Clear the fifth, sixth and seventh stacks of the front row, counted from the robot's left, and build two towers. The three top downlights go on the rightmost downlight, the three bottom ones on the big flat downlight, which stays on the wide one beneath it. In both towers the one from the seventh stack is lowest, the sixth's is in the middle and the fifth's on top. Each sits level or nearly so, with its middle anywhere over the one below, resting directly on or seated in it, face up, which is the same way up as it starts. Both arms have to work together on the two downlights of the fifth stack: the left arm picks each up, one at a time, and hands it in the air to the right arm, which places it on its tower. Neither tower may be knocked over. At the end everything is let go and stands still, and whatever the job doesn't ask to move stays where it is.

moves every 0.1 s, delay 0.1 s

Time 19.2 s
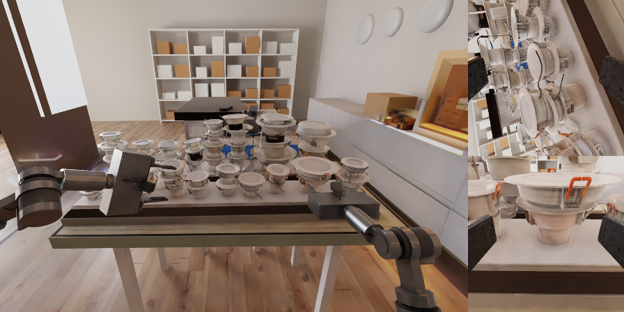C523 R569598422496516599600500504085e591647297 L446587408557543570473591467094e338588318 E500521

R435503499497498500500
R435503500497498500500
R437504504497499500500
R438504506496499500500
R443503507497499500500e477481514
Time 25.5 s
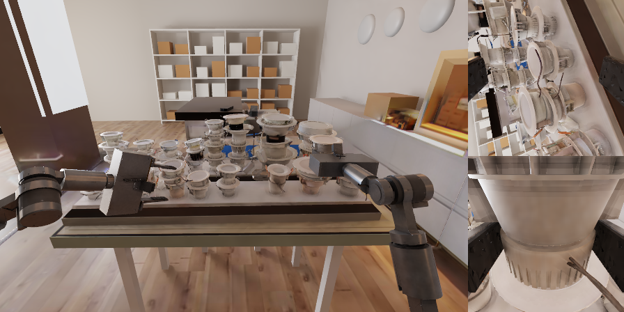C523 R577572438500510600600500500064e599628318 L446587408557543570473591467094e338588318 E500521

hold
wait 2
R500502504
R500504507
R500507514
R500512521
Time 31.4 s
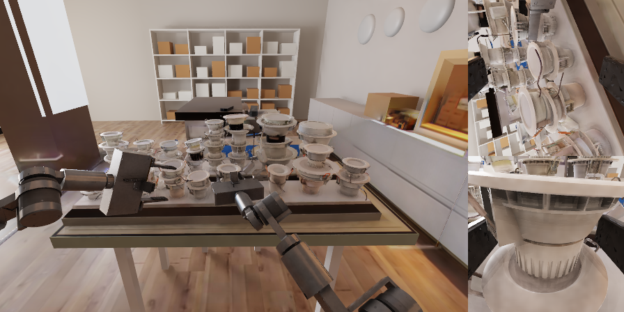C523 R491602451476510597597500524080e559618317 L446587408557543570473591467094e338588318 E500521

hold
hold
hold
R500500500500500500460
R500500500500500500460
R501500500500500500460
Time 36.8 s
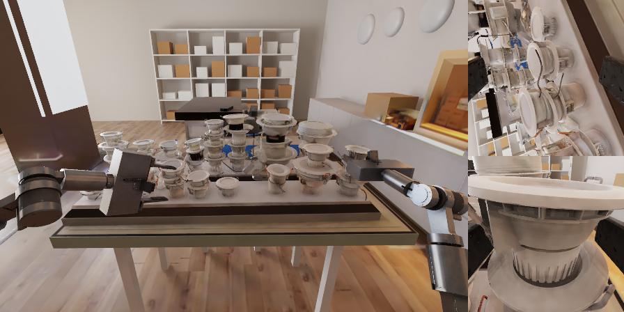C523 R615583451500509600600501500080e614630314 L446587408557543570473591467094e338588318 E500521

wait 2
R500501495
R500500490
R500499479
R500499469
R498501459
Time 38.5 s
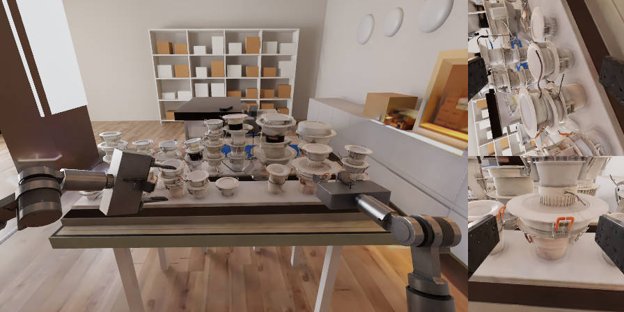C523 R572589422490514598599500510080e593643301 L446587408557543570473591467094e338588318 E500521

R435513499498495500500
R433512499497495500500
R434512499497495499500
R434512500498495499500
R433511500498496500500
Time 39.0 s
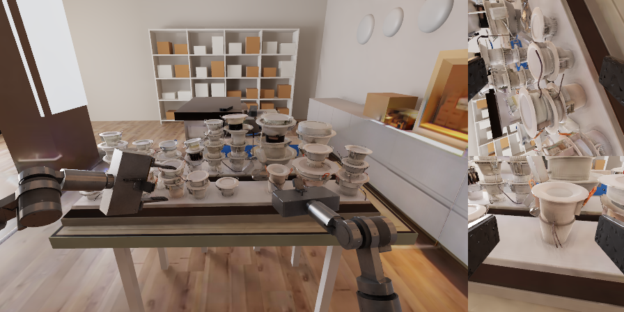C523 R537597421481519596598500519080e574641300 L446587408557543570473591467094e338588318 E500521

R434510505497497500500e476486507
R436509509497497499500e481481515
R444506512498498498500
R449503512497499499500
R465501509e489481515
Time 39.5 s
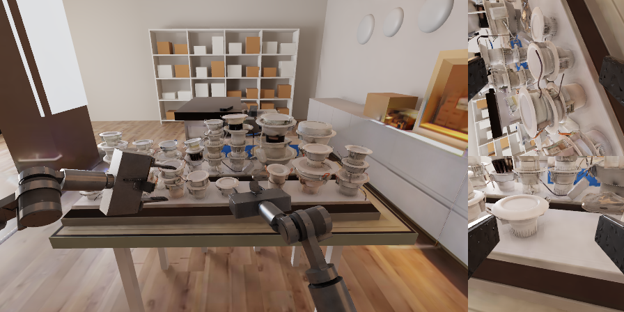C523 R505603426477525594597501524080e561634303 L446587408557543570473591467094e338588318 E500521

R479499505e501487515
R491500503
R497500501
hold
hold
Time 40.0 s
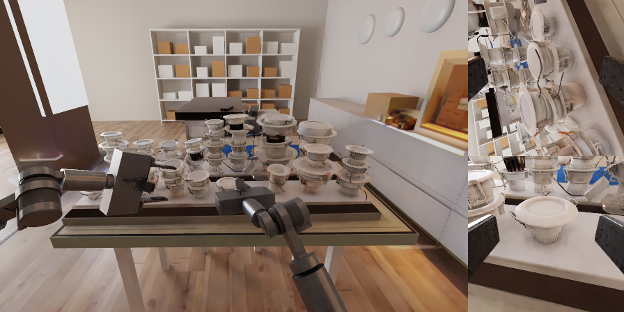C523 R496603428476526594597501524080e558629307 L446587408557543570473591467094e338588318 E500521

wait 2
R499504503501500500500
R499508506503500501500
R497517511506500502500
R495525516508500502500e515511498
R494526521508500501500e513505503
R494522526508500500500
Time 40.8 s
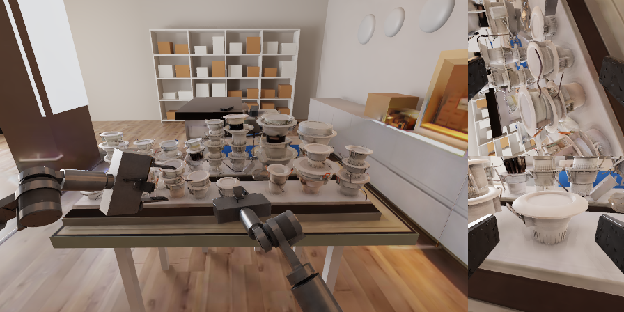C523 R494610433476516596597502524080e561632306 L446587408557543570473591467094e338588318 E500521

R494514528505500501500
R492507529
R492501525
R494498521
R497498513
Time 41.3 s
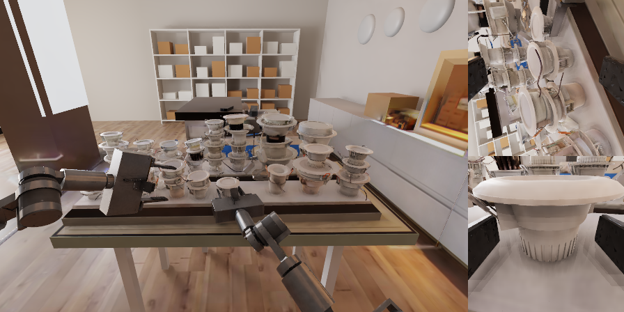C523 R491616448476510597597501524080e560626311 L446587408557543570473591467094e338588318 E500521

R498498507
R499499503
hold
hold
hold
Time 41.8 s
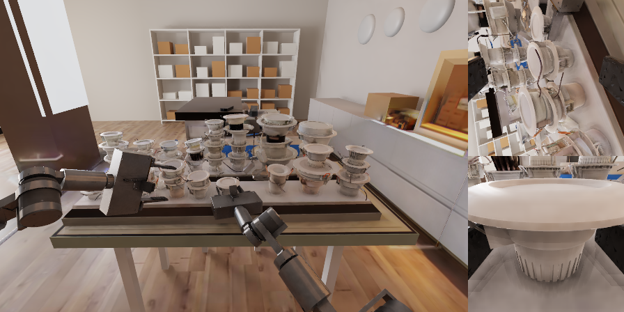C523 R490616450476510597597501524080e558623313 L446587408557543570473591467094e338588318 E500521

R500500500500500500460
R500500500500500500460
R500500500501500500460
R500500500500500500460
R500501500500500500460
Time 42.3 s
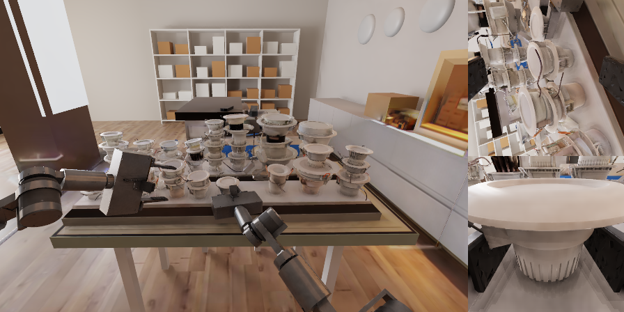C523 R490616451476509597597501524057e558623313 L446587408557543570473591467094e338588318 E500521

R500500500500500500460
R501497500
R502494499
R509485495
R514476493 Le504508500
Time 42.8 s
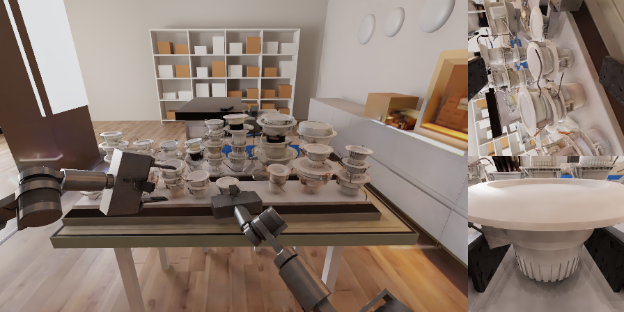C523 R490614450476510596597500524057e559623313 L446587408557543570473591467094e339588318 E500521

R524468491 Le505509501
R531459488
R537459488500502500490 L503500502500497500500
R542457489500503500490 L506500504501493500500
R547458492500505500490 L513500508501486499500
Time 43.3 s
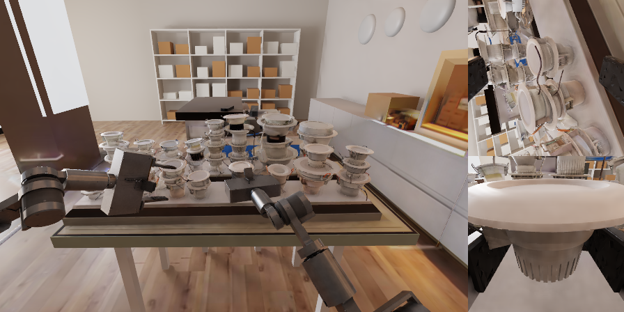C523 R506594444477510597597500523057e569625316 L446587409555542572474591466094e344591320 E500521

R551458495500507500490 L518501511501480499500
R551460496501508500490 L524501513502475500500e586532528
R552462497500508500490e505492507 L527500515503471499500e604532525
R552462497500508500490e502489507 L526501512502474499500
R553463497500508501490 L520501512501477500500
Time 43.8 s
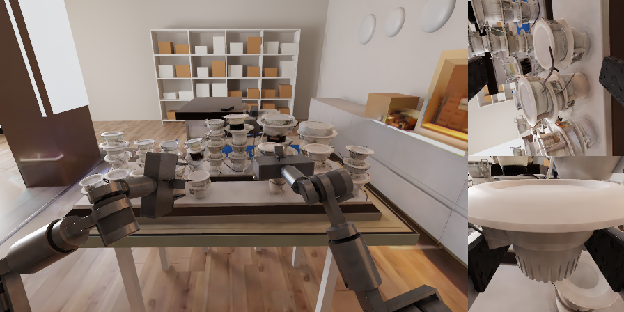C523 R533573441490510599599500510057e576621320 L457587416520539590491592462094e378602332 E500521

R554469502500507501490 L516501507501484500500e566514498
R553477506500505500490 L508500504500490500500e550520492
R555487511501503500490e517497504 L505503500499495498500
R555494515e518501501 L500503499
R547501515 L498503499
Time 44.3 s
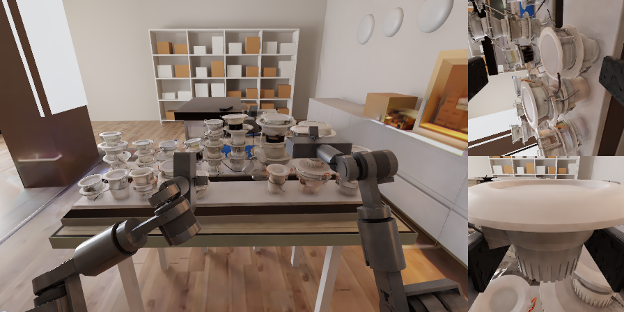C523 R561559444499509600600500501057e584616325 L464587419501536593500593464094e405607333 E500521

R544502514 L498502499e511512493
R530501509 L498502499e513514492
R519501506e501499500 L498504499
R509500503e494500500 L498502500
hold
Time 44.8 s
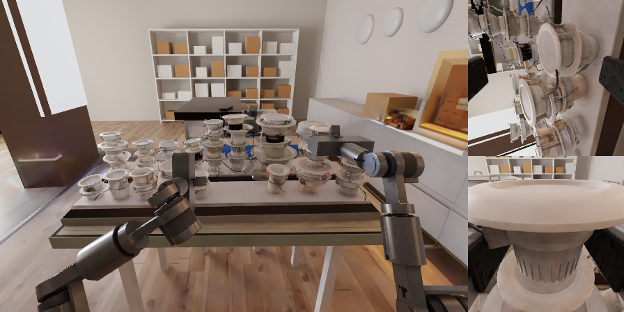C523 R578560450500509600600500500057e592617326 L463587419500537593500593463094e407609331 E500521

hold
hold
hold
hold
hold
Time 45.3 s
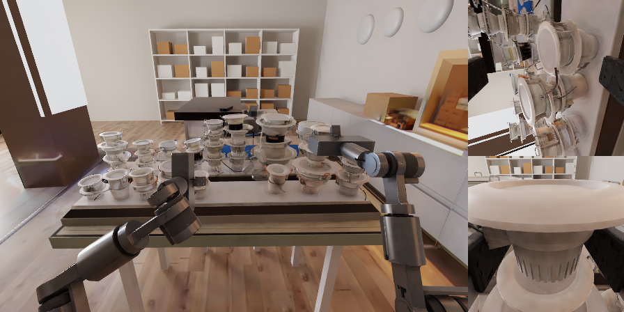C523 R578560450500509600600501500057e592617325 L462588419499537593500593463094e407610331 E500521

hold
R499502503 L500502501502500500460
R499504505 L500504502504500500460
R499507509 L500508505508500499460
R498510512e490500499 L499511508512500498467e495534480
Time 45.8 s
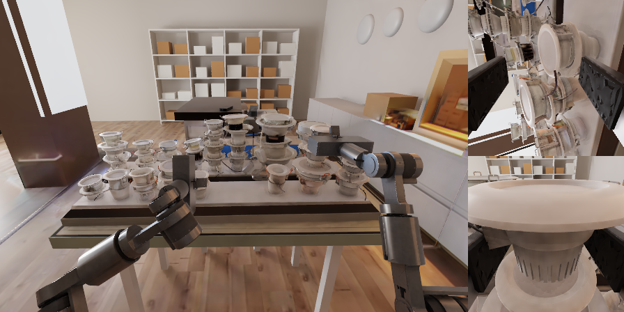C523 R578561451500509600600501500057e591617325 L463588420500533594501594467051e406613329 E500521

R498512510499501500490e489502497 L498515509515499498482e495543473
R498514507 L499518510517499498494
R499511504 L501515511517500499500
R500509501 L499515512515500499500e498531473
R500506500500500500524 L499512515510500499500e506524478
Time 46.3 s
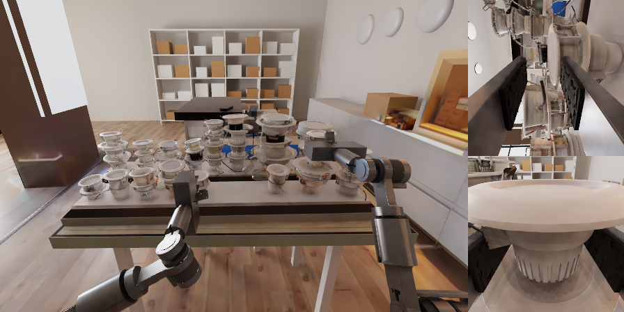C523 R577568456500510600600501500057e588618324 L463595425500503600505600497026e401629318 E500521

R500503500500500500524e492503497 L500511517506500499500
R500501500500500500515e490501498 L500504517503500499500
L500502515
L500500510e507501499
L500500506e508503497
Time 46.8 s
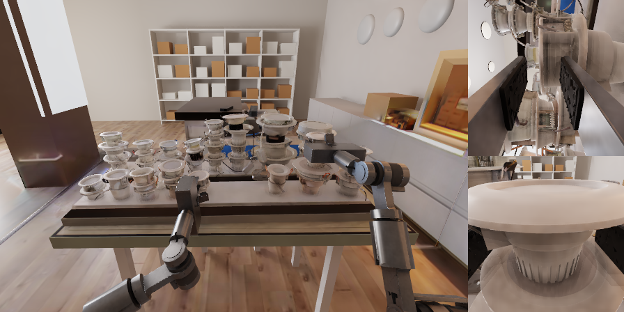C523 R577569456500510600600500500080e586619323 L462599433500496600506600504026e402634314 E500521

L500500503
hold
hold
hold
R500499496 L500499501500500500474
